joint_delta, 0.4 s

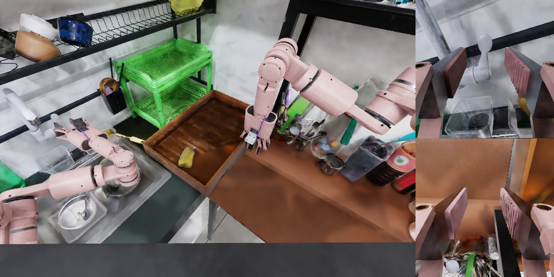R joints -17 81 42 -69 52 111 -85, 477 -178 195, 14 -10 -99, 60 80 0, 35. L joints -107 -87 144 -83 59 122 -85, 544 513 244, 53 84 -9, 79 -53 -31, 41. Torso joints 135. Base. Camera 61 4 711, 67 -2 -75, -1 -100 2

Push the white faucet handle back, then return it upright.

R500500500500500500500501 L500544460512467437478499 B500500500
